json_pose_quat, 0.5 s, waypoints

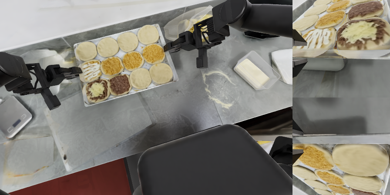R 524 -157 106, 26 69 -68, 0 70 71, 24. L 524 267 105, 26 -68 -68, 0 71 -71, 23. Camera 163 53 754, 25 -7 -97, -27 -96 0
{"right": {"position": [0.524, -0.157, 0.106], "rotation": [0.121, 0.048, 0.914, 0.384], "gripper": 0.024}, "left": {"position": [0.524, 0.267, 0.105], "rotation": [0.123, -0.050, 0.916, -0.378], "gripper": 0.023}}

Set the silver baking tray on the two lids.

{"right": {"position": [0.496, -0.196, 0.156], "rotation": [0.119, 0.050, 0.915, 0.383], "gripper": 0.025}, "left": {"position": [0.496, 0.306, 0.157], "rotation": [0.123, -0.053, 0.916, -0.378], "gripper": 0.025}}
